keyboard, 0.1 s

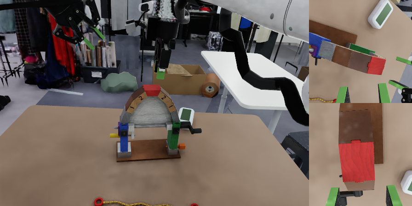R 31 258 660, -6 100 -2, -11 1 99, 53. L -159 156 619, 51 78 37, 62 -63 47, 35. Camera 593, 3 49 87, 100 -6 0

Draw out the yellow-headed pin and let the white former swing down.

R> d11 r3 w4 k1 e1 j2 z7 L> d10 f10 w9 e2 j1
